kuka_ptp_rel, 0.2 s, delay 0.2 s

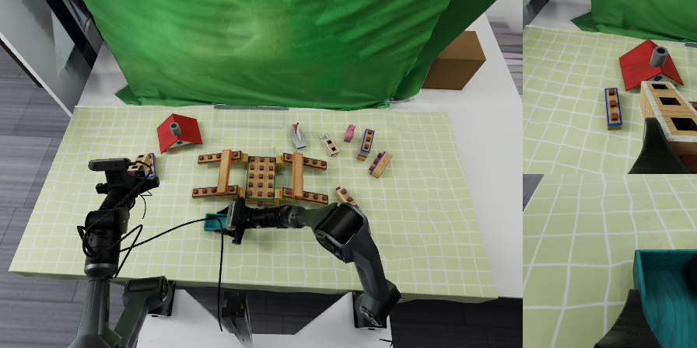R joints 50 121 -57 -55 -43 25, 219 144 35, 2 87 -48, 100 -2 1, 52. L joints 7 48 -44 2 33 -2, 274 343 260, 82 13 -55, 17 -99 2, 31. Camera -83 -6 977, 45 3 -89, 5 -100 0

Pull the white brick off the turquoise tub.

R: PTP_REL {A1 -0.19, A2 -0.60, A3 0.48, A4 -0.43, A5 0.30, A6 0.26}
R: GRIP(66.3)
L: GRIP(0.0)
